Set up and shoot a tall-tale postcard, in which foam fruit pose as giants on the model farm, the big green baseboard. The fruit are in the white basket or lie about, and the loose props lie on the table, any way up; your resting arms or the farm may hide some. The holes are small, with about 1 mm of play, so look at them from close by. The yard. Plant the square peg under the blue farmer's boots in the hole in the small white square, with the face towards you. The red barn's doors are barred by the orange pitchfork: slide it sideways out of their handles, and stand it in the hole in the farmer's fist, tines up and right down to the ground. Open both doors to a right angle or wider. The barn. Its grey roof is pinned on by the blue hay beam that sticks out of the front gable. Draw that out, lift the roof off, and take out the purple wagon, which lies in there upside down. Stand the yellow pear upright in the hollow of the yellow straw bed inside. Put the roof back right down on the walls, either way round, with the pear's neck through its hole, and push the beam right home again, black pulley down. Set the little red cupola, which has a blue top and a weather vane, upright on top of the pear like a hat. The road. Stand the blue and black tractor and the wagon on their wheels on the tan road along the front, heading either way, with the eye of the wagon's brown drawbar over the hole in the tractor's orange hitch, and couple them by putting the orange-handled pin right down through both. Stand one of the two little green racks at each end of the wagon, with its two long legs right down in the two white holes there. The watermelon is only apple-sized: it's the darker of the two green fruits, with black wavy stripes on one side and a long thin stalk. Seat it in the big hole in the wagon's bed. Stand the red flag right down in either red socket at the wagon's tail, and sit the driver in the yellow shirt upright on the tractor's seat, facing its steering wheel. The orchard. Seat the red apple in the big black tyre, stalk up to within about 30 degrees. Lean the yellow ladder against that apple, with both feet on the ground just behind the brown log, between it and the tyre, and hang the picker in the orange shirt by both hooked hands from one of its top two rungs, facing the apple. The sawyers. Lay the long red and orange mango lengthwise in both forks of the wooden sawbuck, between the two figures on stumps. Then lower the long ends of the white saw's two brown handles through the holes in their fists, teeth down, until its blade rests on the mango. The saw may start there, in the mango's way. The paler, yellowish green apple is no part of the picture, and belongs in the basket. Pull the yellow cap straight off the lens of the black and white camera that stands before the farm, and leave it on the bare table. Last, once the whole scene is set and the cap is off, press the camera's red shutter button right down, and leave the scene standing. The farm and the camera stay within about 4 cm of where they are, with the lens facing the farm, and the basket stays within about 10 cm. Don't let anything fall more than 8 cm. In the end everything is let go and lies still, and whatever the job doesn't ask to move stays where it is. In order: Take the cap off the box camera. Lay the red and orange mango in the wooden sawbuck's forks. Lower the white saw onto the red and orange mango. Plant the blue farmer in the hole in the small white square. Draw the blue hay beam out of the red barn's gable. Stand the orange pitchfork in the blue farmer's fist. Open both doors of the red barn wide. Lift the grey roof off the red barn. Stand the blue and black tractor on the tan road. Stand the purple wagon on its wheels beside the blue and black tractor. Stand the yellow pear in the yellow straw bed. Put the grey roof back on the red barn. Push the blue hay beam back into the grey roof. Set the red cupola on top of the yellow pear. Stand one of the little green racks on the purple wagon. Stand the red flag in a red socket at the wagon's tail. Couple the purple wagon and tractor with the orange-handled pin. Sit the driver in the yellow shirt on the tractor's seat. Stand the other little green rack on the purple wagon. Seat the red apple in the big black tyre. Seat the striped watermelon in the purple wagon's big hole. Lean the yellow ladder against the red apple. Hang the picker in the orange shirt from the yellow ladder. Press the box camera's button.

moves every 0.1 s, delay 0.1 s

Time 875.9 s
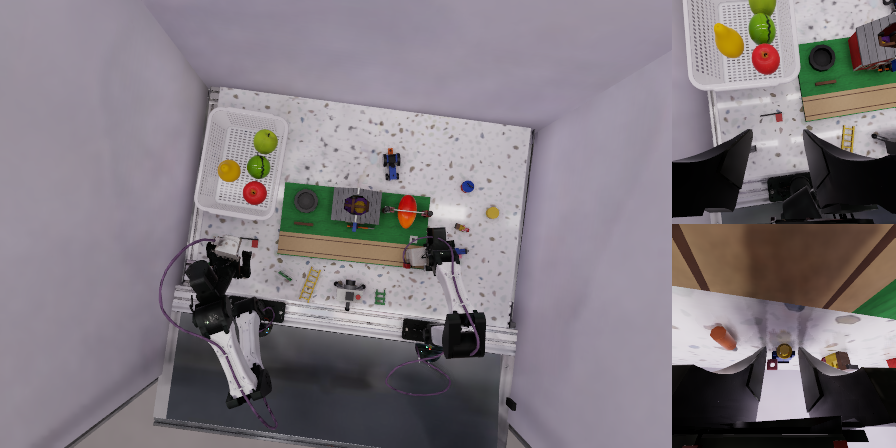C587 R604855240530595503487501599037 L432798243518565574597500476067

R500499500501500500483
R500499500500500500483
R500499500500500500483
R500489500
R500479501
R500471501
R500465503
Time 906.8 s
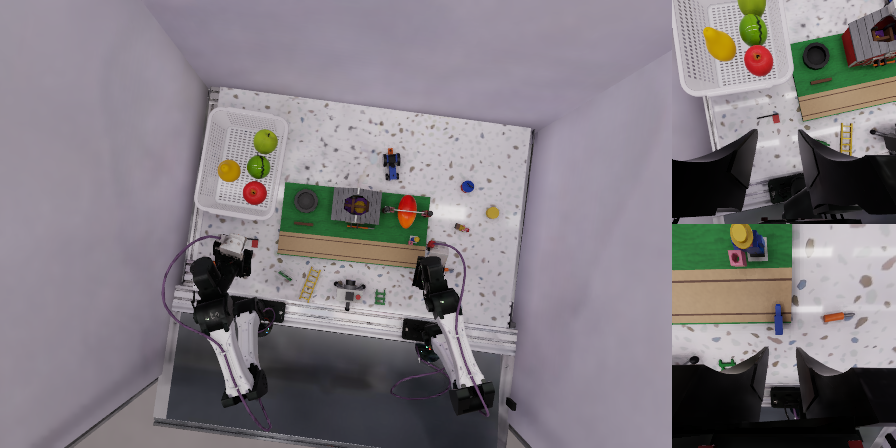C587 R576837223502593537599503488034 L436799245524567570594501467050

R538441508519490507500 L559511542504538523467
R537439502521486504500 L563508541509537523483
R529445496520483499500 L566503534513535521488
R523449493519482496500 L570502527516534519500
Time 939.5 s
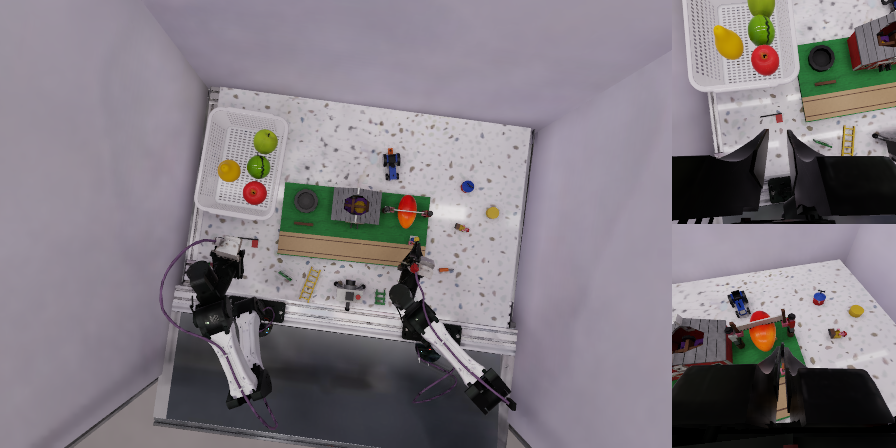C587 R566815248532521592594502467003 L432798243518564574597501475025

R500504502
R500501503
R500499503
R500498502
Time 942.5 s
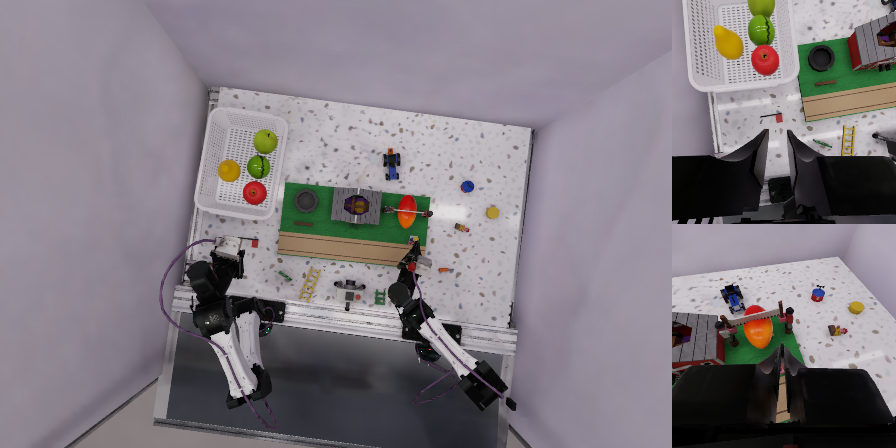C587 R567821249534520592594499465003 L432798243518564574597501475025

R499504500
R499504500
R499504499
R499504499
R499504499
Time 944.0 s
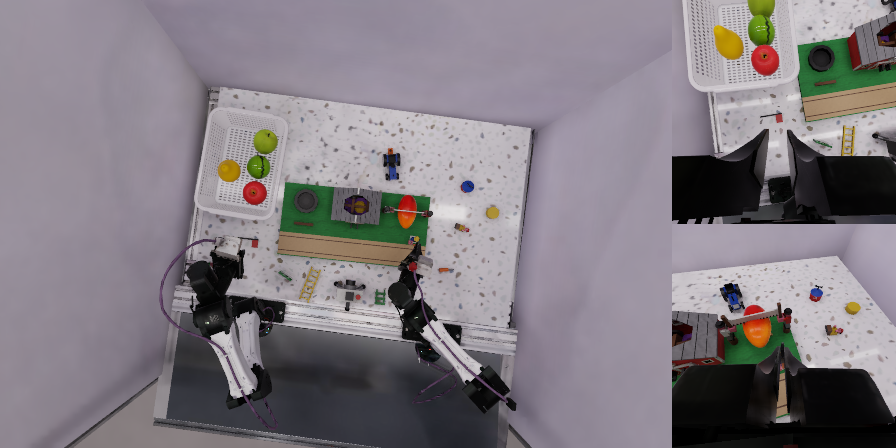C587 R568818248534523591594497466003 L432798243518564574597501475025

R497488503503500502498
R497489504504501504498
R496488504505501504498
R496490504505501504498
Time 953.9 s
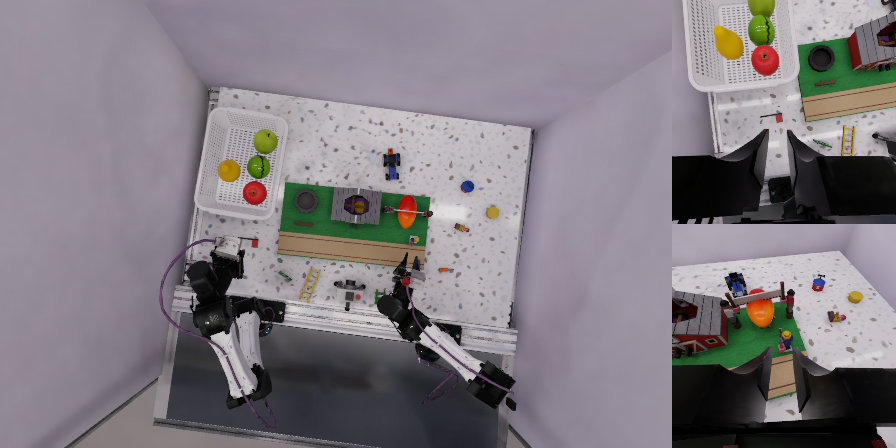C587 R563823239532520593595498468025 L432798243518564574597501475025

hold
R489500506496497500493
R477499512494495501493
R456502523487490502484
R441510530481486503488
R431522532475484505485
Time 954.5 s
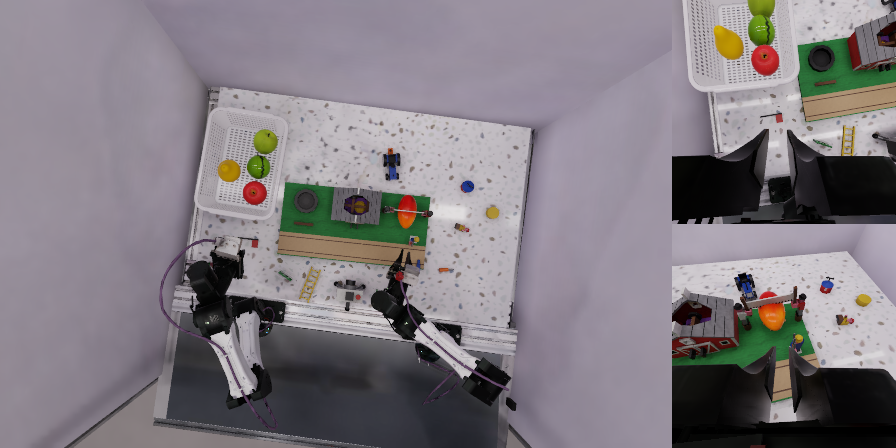C587 R556821243529524593596497471011 L432798243518564574597501475025

R428530530471484506494
R432539523469486507500
R438543516468488508500
R451544507471491507500
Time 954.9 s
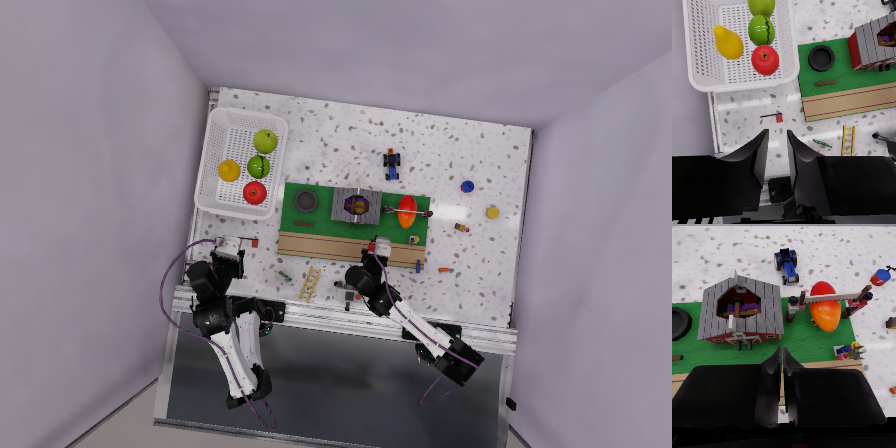C587 R533825254515545588599497484000 L432798243518564574597501475025

R462541502473494506500
R473535497478496505500
R480529496481497505500
R487523495485498504500
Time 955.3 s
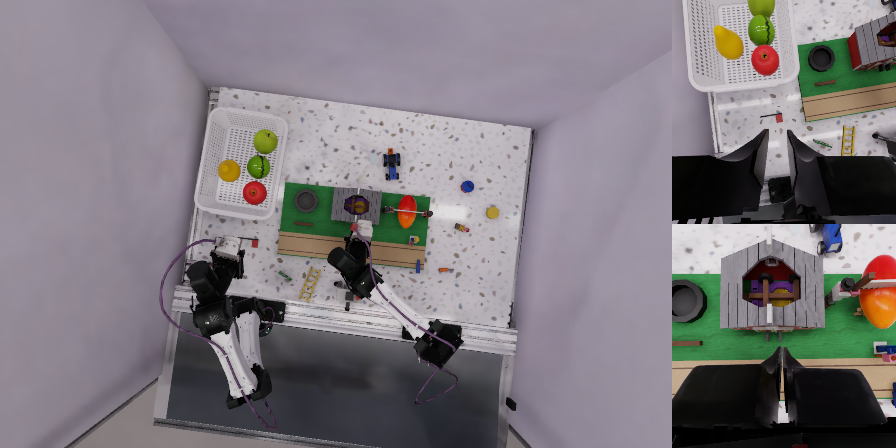C587 R521834257508564577600499490000 L432798243518564574597501475025

R491519496488499503500
R494515497491500503500
R496512497494500502500
R498510498495500502500
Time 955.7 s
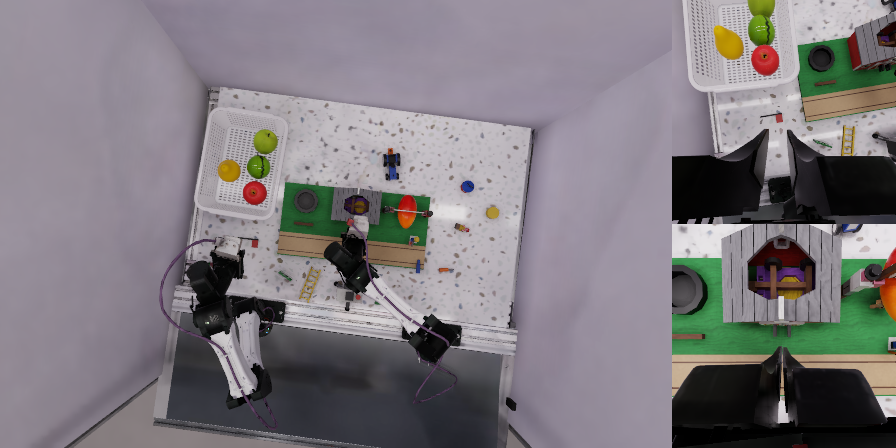C587 R518837256507570571600500491000 L432798243518564574597501475025

R499509499496500502500
R499509500496500502500
R499508500497500501500
R499507500
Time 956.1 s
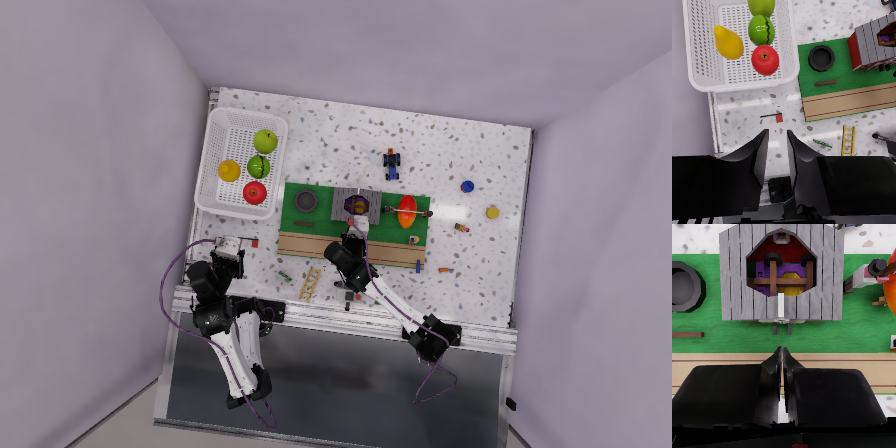C587 R518838256506571570600500491000 L432798243518564574597501475025

R498505500
R499502500
hold
hold
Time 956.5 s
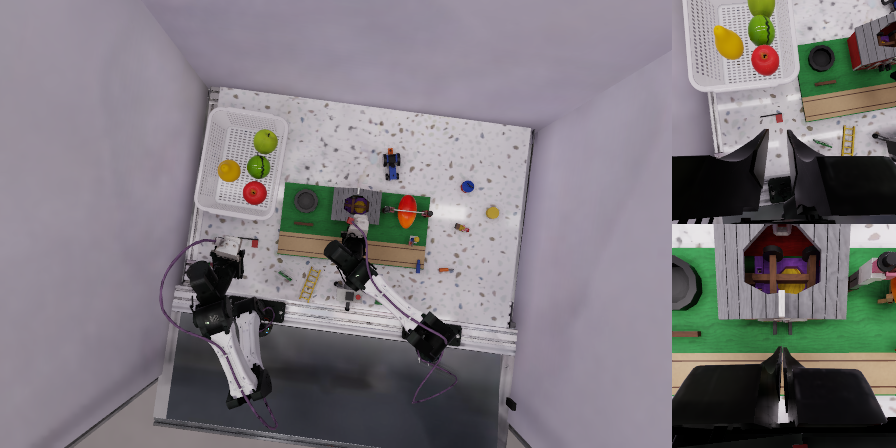C587 R518839256506573568600500491000 L432798243518564574597501475025

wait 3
R501502505
R501505509
R501507511
R499508511
R497507510
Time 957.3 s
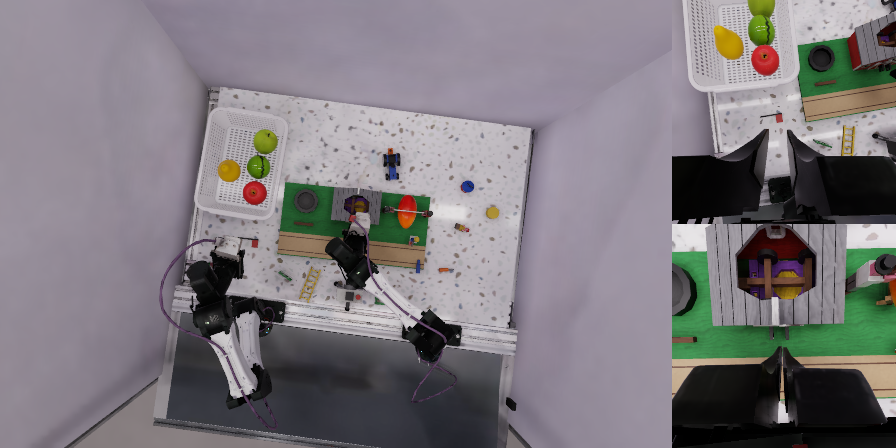C587 R519841258507573568599500489000 L432798243518564574597501475025

R496506510
R496504508501497501500
R496505508501497501500
R497505508501497500500
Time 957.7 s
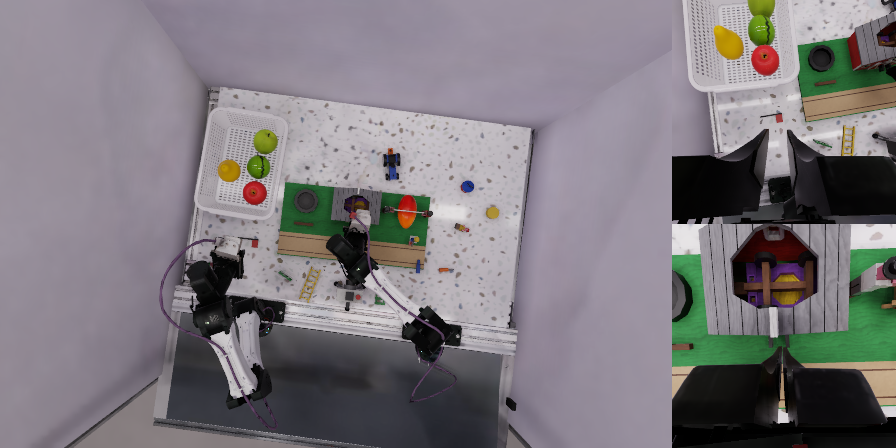C587 R519843260507573568599501489000 L432798243518564574597501475025

R497505507
R497505504
R497502503
R497500502
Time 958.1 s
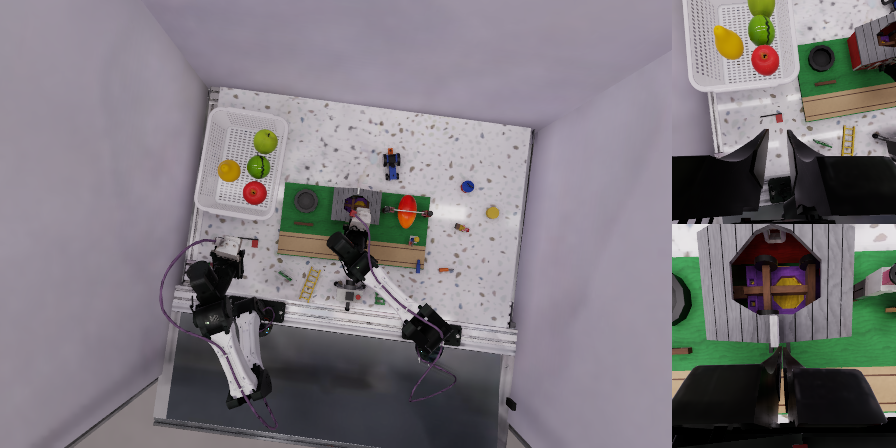C587 R519844261507573568599501489000 L432798243518564574597501475025

R497500502
R497500502
R497500502
R498501501
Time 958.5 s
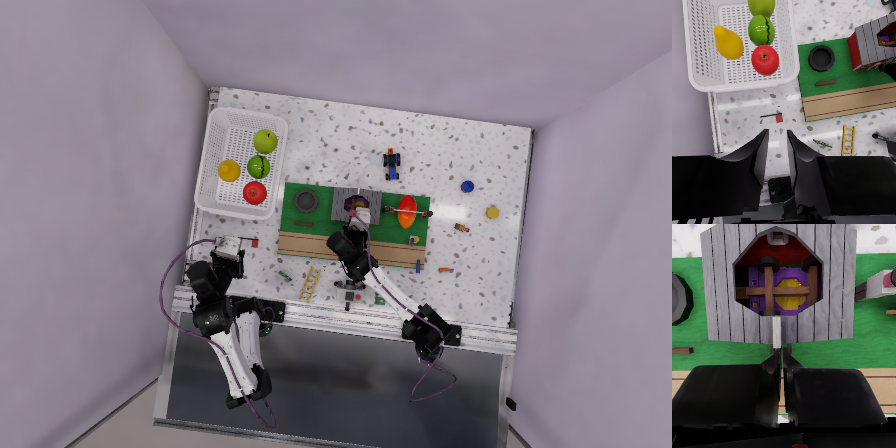C587 R519844261506573568599501490000 L432798243518564574597501475025

hold
hold
hold
hold
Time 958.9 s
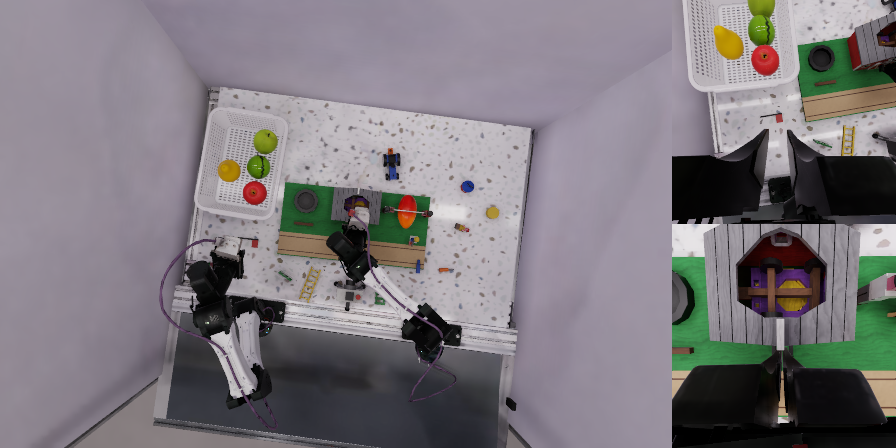C587 R519844262505573568600501491000 L432798243518564574597501475025

R500500499500500500514
R500500498499500500507
R500500497499500500508
R500500496
R501500494500501500506
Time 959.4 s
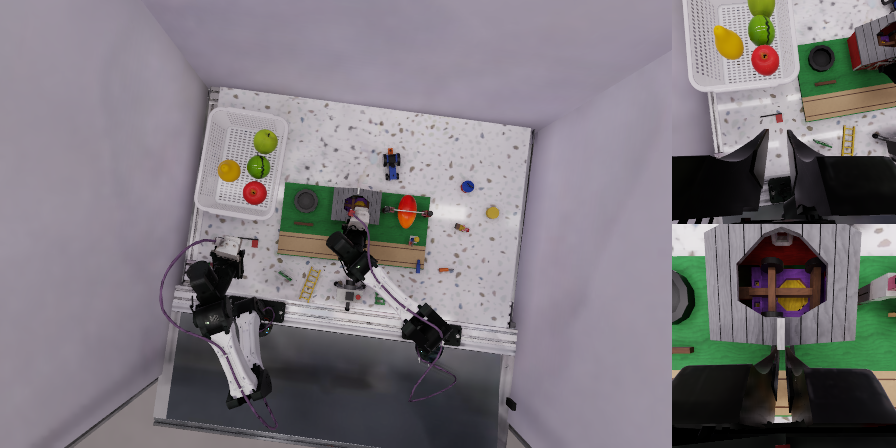C587 R518844262505573568600501491007 L432798243518564574597501475025

R501500493500501500506
R502500493500501500510
R502500492500501500508
R502500492500501500515
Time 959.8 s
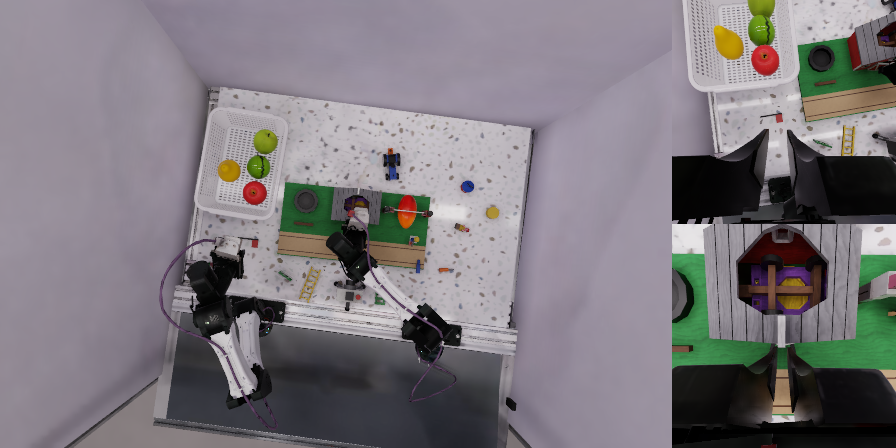C587 R518845261505573568600500492014 L432798243518564574597501475025

R502499494501502501511
R503498495501502502517
R503497497502503502510
R504497497502503502517
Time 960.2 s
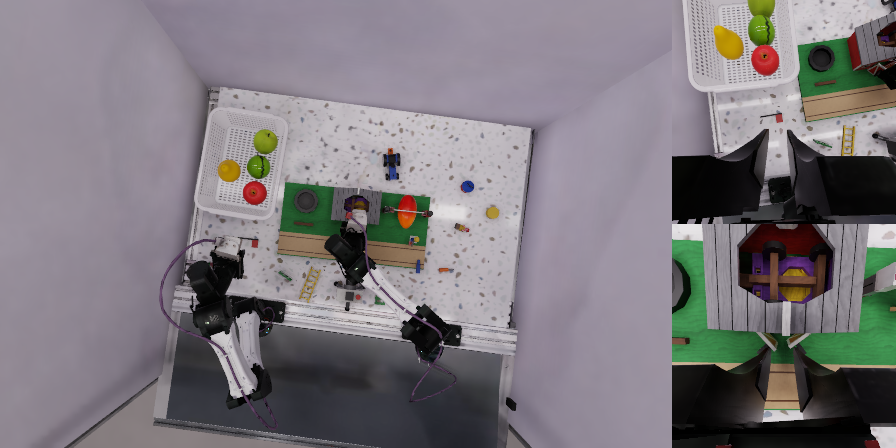C587 R518845259505575566600498494031 L432798243518564574597501475025

R503496497503503502511
R504496498503503502519
R505496498503504502512
R506496498503504501510
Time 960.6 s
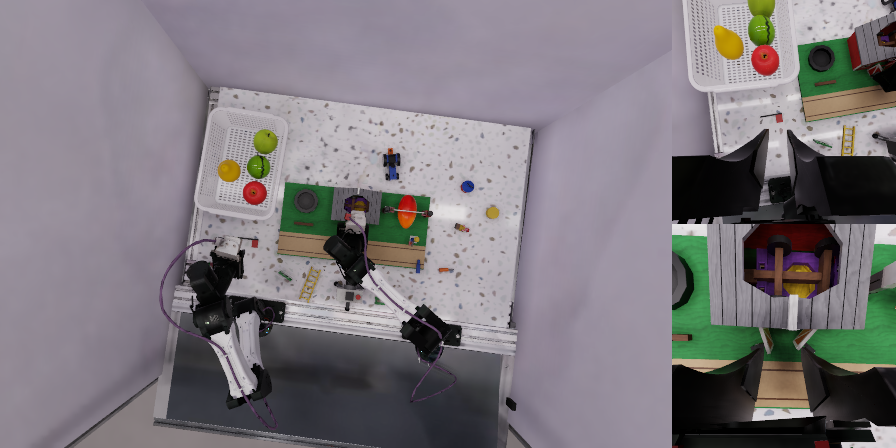C587 R517846258504575567600499495051 L432798243518564574597501475025

R507495498502504501500
R507494495502504501500
R507492493502503500500
R505491494502502500500
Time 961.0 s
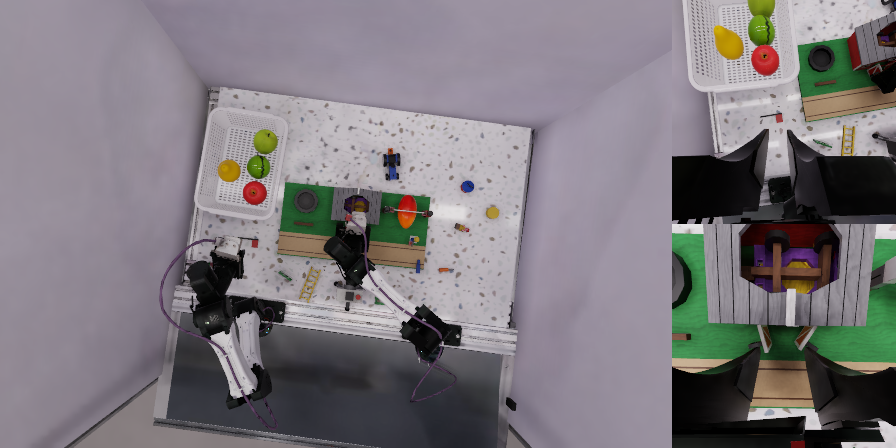C587 R517846257505575566600500493057 L432798243518564574597501475025

R504489494502502500500
R504490491
R504492490501502499484
R504493490500501499484
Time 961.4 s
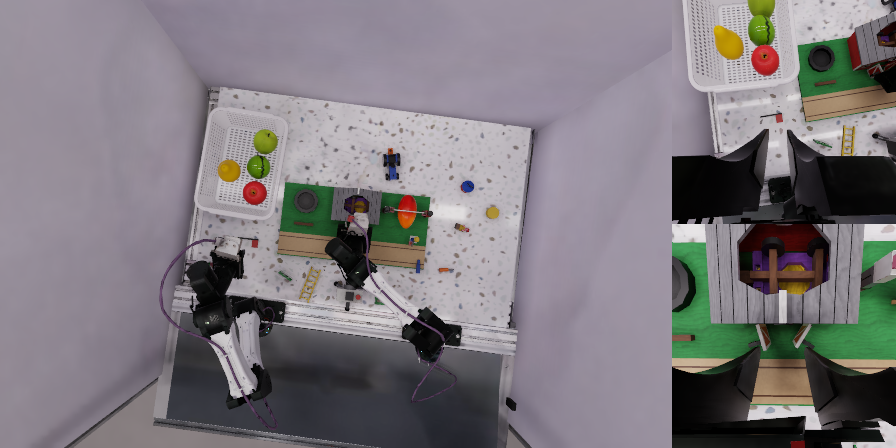C587 R518844257504573568600502491055 L432798243518564574597501475025

R504496491500501498460
R505497493499501498465
R505498493499501498473
R505498493499500498495
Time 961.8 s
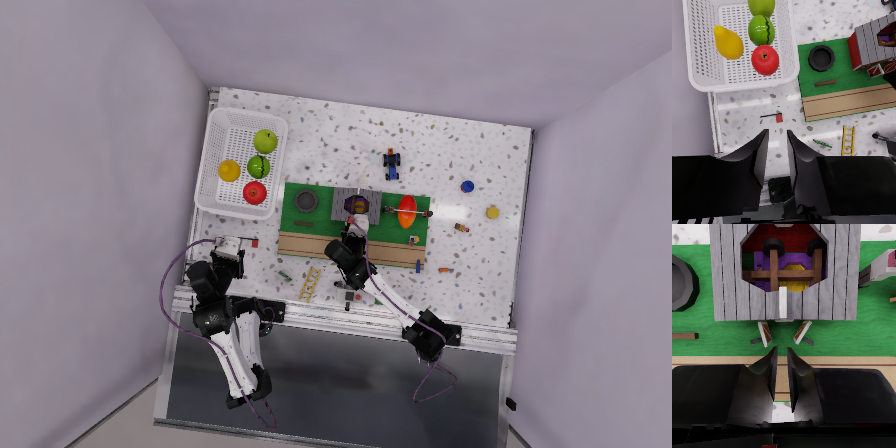C587 R517843256504573568600502491007 L432798243518564574597501475025

R504498494
R503498494
R502498496
R502500498
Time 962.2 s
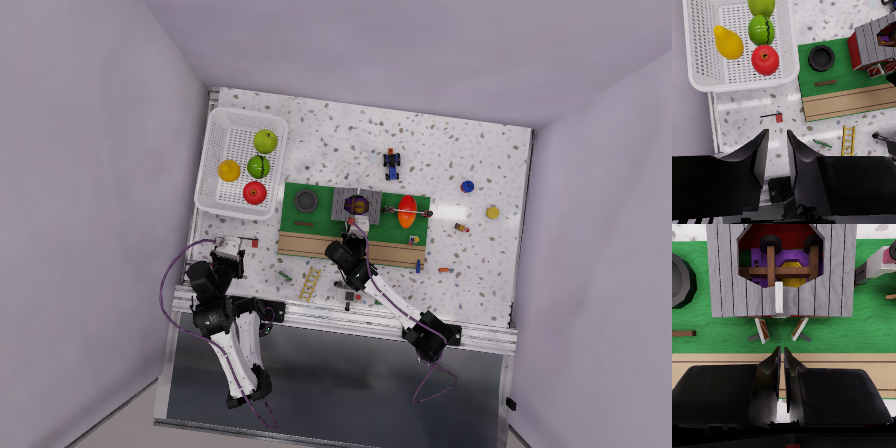C587 R518842255505573568600501491003 L432798243518564574597501475025

R502501499
hold
hold
hold
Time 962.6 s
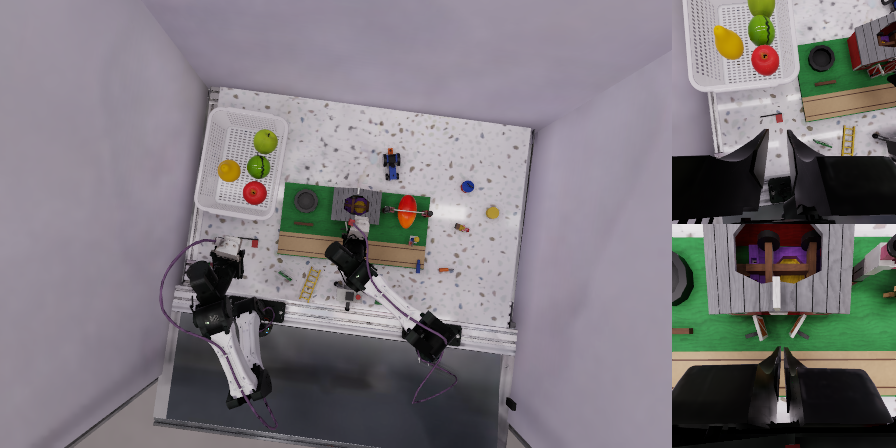C587 R519843254506573568600500491003 L432798243518564574597501475025

hold
R497499506
R494498510501500501500
R494498514
R495498518
R494499519
R495502518
R496505514
R494505511
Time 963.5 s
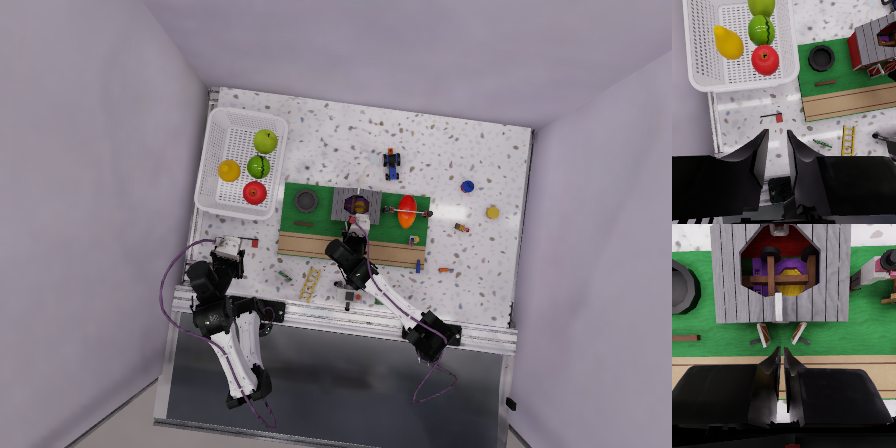C587 R518841257506573569599502490003 L432798243518564574597501475025

R494504510500498499508
R494504510500498499508
R495504509500498499516
R496505509500498500511
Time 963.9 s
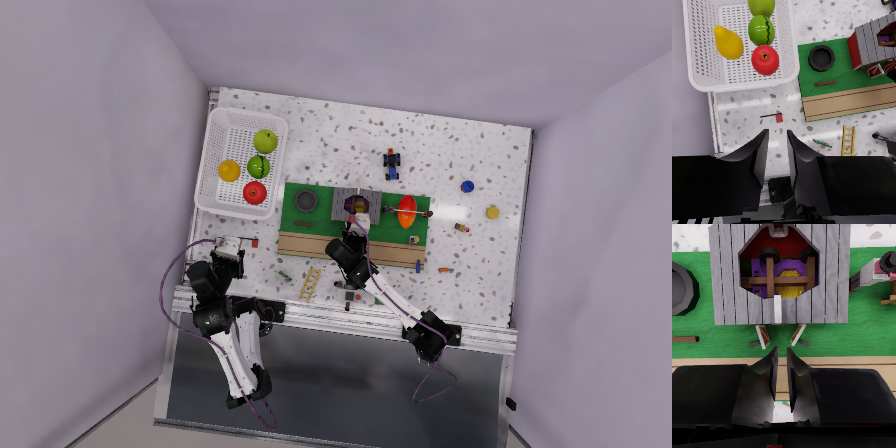C587 R518841257506573569599501490011 L432798243518564574597501475025

R497504508500498500519
R498503507500499500512
R500503507500499500519
R503503506500500498512
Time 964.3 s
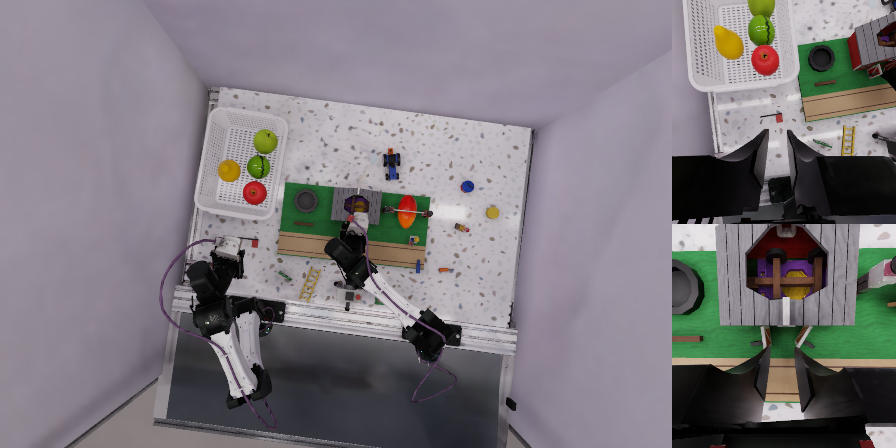C587 R517841258504573568600503491031 L432798243518564574597501475025

R504503506500500498509
R507503507500501497500
R507503507500501497500
R507503507500501497500
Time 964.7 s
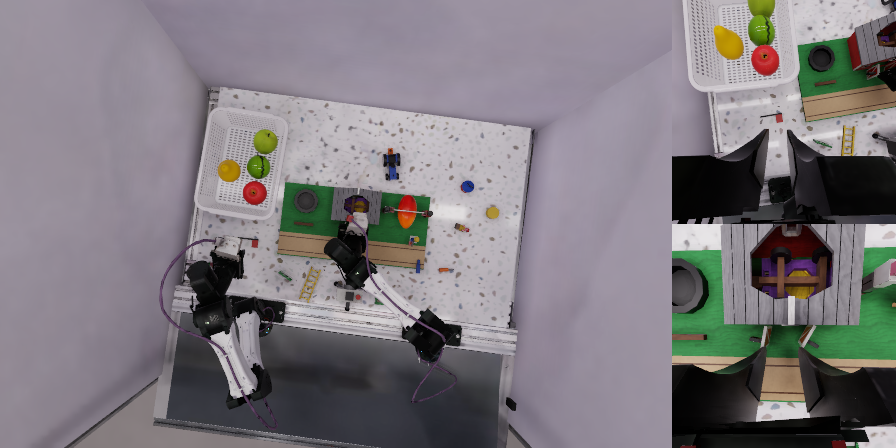C587 R516841258502573568600504492041 L432798243518564574597501475025

R507503506500501497512
R507503506500501497512
R508503505500502497509
R511504506501503496500
